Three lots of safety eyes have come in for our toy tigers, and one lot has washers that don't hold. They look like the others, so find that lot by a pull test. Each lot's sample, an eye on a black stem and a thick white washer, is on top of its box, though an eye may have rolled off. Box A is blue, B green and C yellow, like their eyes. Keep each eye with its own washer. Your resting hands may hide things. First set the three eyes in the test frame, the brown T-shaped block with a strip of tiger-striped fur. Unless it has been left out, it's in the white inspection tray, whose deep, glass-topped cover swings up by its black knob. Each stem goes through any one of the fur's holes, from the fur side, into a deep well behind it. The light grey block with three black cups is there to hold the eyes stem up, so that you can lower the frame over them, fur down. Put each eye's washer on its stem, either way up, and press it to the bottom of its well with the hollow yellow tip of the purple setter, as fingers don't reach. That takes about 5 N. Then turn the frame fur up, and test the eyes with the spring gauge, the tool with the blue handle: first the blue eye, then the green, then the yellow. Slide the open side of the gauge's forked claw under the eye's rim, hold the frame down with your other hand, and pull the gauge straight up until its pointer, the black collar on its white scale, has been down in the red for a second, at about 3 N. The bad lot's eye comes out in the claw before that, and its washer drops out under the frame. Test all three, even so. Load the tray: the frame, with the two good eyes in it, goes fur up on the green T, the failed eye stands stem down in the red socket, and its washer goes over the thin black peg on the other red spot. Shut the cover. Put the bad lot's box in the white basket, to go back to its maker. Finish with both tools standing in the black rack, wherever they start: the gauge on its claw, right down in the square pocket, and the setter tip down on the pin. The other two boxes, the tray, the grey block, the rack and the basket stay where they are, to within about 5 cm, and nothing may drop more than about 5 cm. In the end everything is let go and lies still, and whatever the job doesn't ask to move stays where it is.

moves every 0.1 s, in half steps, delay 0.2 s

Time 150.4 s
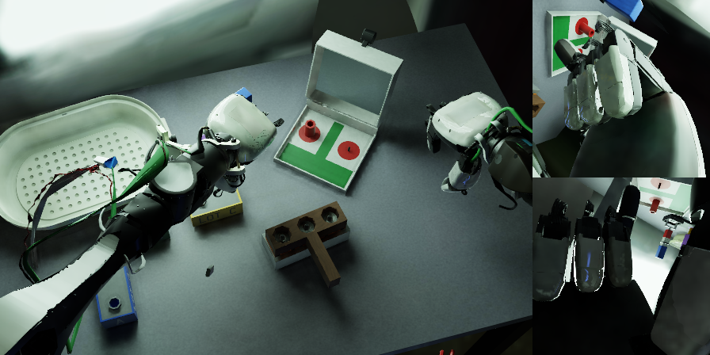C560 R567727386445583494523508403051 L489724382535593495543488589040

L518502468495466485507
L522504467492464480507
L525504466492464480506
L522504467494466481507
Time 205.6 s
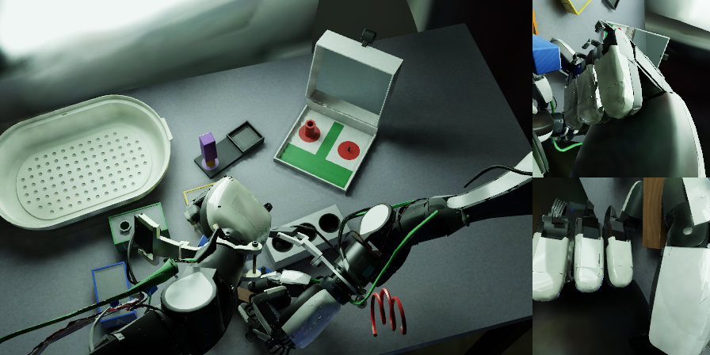C560 R491746336448583522539500592016 L479711342499600499539501592021

R503506503 L499520496
R504506501 L499518496
R503506503 L497518497
R504506501 L494514498
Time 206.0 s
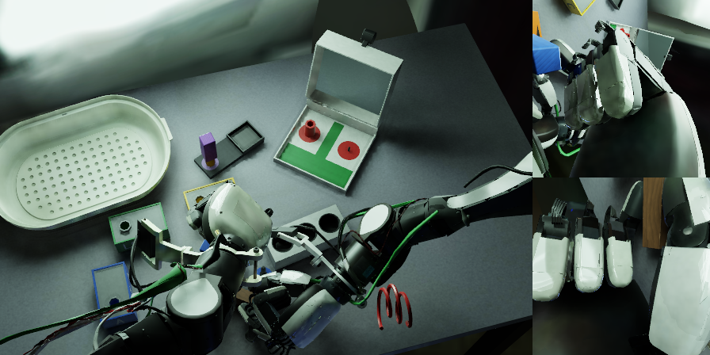C560 R491746336448583522539500592016 L479714342499600499539501592021

R504506501 L492510499
R503506503 L482508502
R504506501 L476508502
R504506501 L473508503
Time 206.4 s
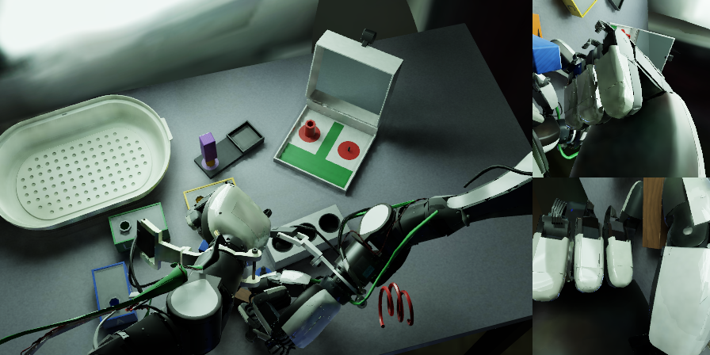C560 R491746336448583522539500592016 L479715343498600500540501592021

R504506501 L481508500
R504506501 L481508500
R504506501 L481508500
R503506503 L478508501
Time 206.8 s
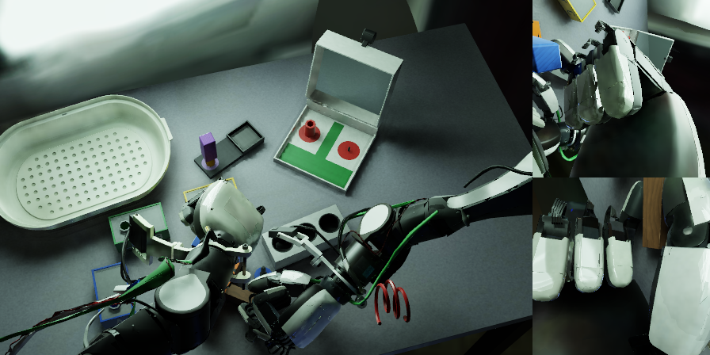C560 R491746336448583522539500592016 L476715344499600500541501591021

R504506501 L476506502
R504506501 L477506500
R504506501 L482506498496494501490
R503506503 L487508495496496501490
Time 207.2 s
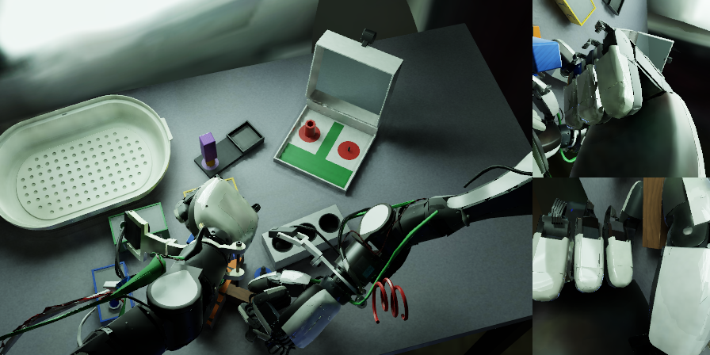C560 R491746336448583522539500592016 L474715346499600500541501591021

R504506501 L493510491494496498490
R504506501 L494510492494496498490
R504506501 L495510490494494498490
R503506503 L495512490496494499490
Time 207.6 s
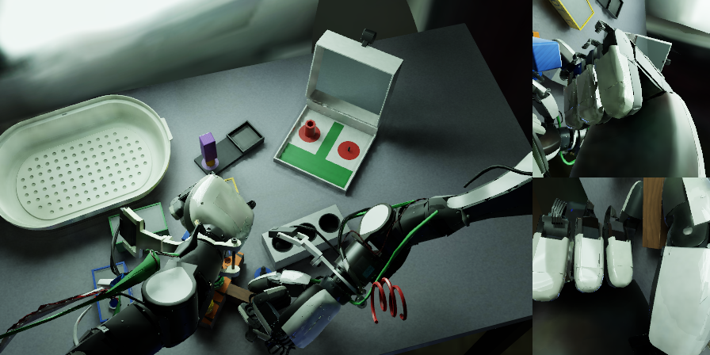C560 R491746336448583522539500592016 L473714346498600500541501591021

R503506503 L496510492
R504506501 L498506495
R504506501 L499502497
R504506501
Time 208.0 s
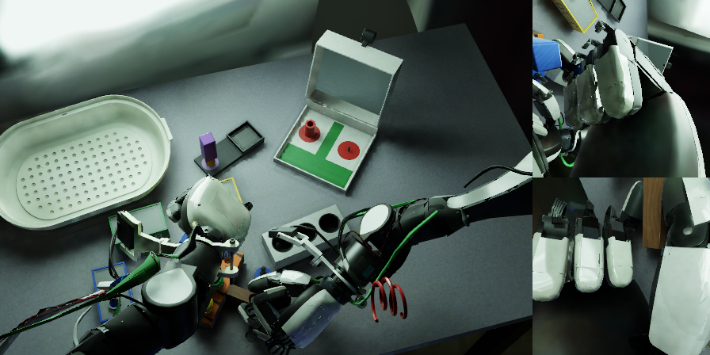C560 R491746336448583522539500592016 L472715346498600499539502592021

R504506501
R504506501
R504506501
R504506501 L505500498501500503490
R504506501 L508500496504500506490
R504506501 L515500495507502511490
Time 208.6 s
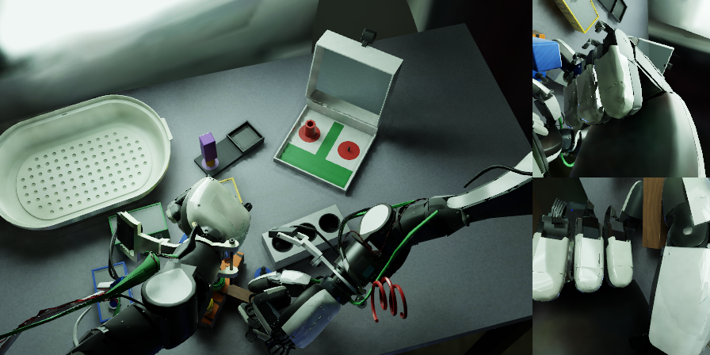C560 R491746336448583522539500592016 L472715346498600499538502592021

R503506503 L522502493510502514490
R504506501 L526502492510502514490
R504506501 L526502492509502516490
R503506503 L511500498506502508490
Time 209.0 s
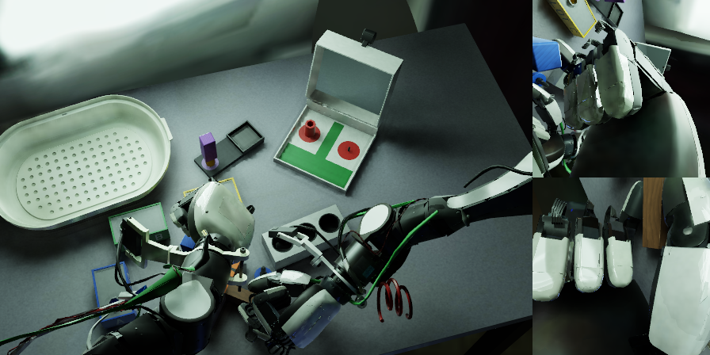C560 R491746336448583522539500592016 L473715344490599504537500593021

R504506501 L501502503
R504506501 L494500504
R504506501 L488500504
R504506501 L485500505
